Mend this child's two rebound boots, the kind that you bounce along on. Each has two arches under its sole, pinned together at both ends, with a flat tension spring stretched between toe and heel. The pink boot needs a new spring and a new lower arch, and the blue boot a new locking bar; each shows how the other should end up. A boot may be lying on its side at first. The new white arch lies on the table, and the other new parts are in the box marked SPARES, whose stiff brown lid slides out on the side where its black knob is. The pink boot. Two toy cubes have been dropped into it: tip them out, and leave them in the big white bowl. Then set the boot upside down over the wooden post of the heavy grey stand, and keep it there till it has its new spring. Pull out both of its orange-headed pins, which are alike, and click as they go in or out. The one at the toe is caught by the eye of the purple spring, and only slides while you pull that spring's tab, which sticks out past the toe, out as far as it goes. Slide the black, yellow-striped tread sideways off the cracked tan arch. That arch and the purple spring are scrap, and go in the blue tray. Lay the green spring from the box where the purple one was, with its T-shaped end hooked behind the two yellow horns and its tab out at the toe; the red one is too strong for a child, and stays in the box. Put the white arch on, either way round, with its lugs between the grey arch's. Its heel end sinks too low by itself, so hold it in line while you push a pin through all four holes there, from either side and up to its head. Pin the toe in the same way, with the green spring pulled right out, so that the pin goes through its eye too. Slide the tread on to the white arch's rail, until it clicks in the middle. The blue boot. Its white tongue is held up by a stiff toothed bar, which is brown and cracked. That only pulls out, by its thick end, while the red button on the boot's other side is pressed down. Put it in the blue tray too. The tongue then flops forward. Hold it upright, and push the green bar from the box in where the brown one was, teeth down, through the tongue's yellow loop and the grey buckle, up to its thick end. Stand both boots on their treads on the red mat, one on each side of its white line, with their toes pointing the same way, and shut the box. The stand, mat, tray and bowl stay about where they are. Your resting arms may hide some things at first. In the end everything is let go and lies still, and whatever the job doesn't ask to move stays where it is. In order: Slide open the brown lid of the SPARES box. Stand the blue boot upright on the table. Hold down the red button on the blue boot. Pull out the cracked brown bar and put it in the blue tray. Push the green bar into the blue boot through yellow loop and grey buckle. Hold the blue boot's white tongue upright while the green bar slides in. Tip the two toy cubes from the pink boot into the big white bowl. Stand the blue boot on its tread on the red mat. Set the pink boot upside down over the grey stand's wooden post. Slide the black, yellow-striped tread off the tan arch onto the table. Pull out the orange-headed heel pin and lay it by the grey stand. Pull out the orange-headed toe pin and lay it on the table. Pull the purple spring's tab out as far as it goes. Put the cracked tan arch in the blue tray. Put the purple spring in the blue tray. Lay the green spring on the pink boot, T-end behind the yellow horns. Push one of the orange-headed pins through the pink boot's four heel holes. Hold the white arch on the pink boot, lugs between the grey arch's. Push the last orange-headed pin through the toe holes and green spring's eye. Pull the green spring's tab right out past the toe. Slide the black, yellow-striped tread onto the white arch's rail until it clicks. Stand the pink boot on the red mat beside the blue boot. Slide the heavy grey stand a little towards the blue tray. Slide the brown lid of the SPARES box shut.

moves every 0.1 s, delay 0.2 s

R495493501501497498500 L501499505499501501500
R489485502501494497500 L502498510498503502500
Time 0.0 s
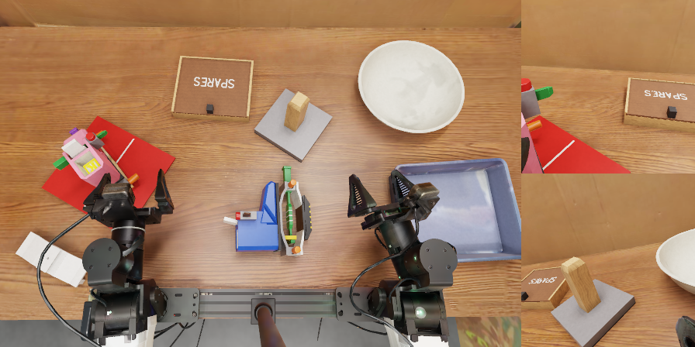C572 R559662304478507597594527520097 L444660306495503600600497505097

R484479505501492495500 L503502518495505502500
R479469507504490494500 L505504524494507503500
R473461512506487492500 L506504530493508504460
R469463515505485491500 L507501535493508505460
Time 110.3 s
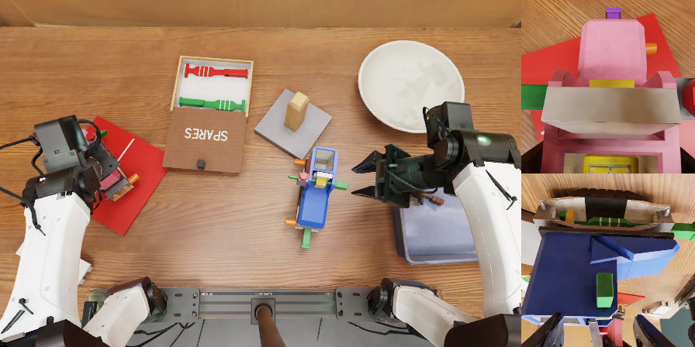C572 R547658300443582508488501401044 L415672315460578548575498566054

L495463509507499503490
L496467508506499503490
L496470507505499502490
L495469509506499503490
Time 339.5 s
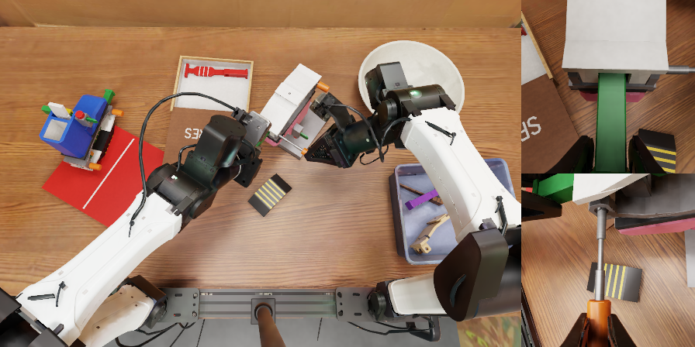C572 R531664313432573500549546574013 L503664319545566560582497442020

R491500507
R491500508
R489500508
R486500510
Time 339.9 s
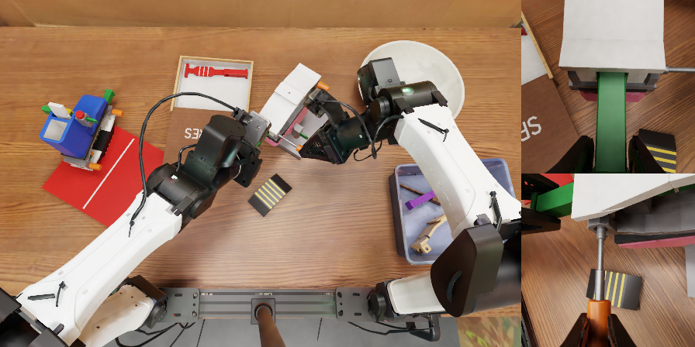C572 R529664314432574500550545574013 L503664319545566561582497442020

R483500512
R480501514
R478501515 L501501499
R477501516502500503490 L502501498
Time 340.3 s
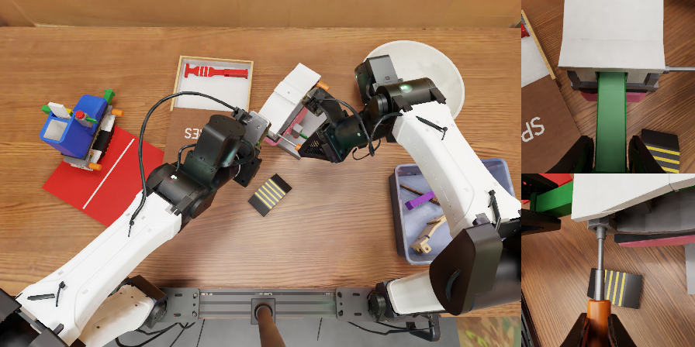C572 R528663315434575500551545573013 L502664319545565561581499442020

R477501517502499503490 L503501498
R476501517503499504490 L505501497
R477501517503499504490 L505502497
R478501517503499504490 L507502495498501498490
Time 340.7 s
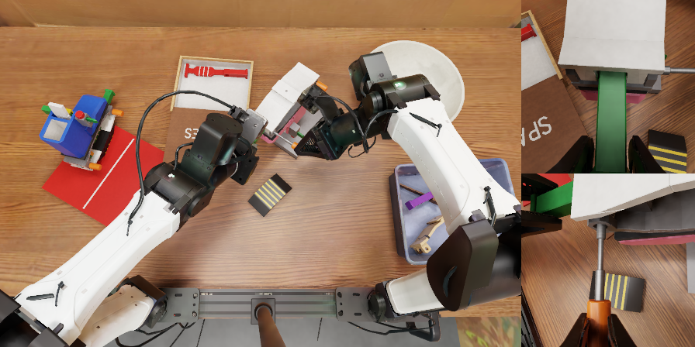C572 R526663315434575499552546572013 L500664321543565562582500443020

R477500518504499504490 L508502495498501497490
R476499518504498505490 L509501494498501497490
R475498517504498505490 L510502493497502497490
R477498517505498505490 L511502492497503496490
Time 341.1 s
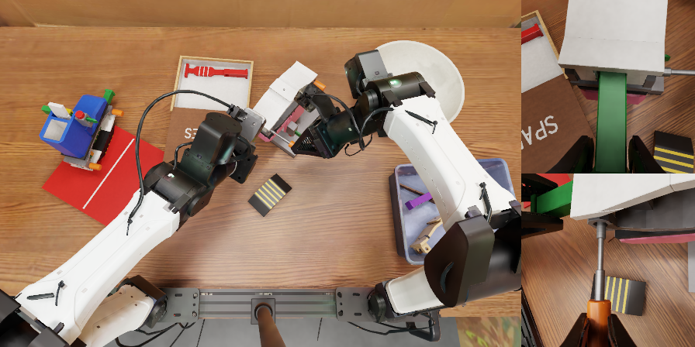C572 R525663316434575498552547571013 L499664322541565564583502445020

R478498516505498505490 L512501492497503496490
R479498515505498505490 L513501491497503496490
R479498515505498505490 L513501491497503495490
R479498516505498505490 L513501492497503495490
